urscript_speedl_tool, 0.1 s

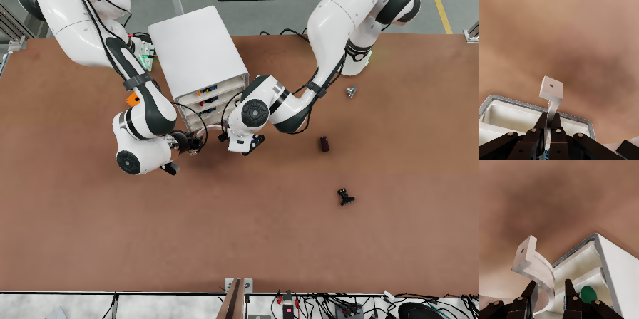R -187 892 406, 31 78 54, -86 0 50, 35. L -60 889 425, -24 93 29, -75 1 -66, 8. Camera 1049, -2 94 33, 100 2 0

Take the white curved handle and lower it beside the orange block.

speedl(in_tool([-0.001, -0.004, 0.000, 0.02, 0.01, 0.04]), a=5) # right
rq_move(254) # right
speedl(in_tool([-0.001, 0.000, -0.006, -0.01, -0.02, 0.01]), a=5) # left
rq_move(254) # left
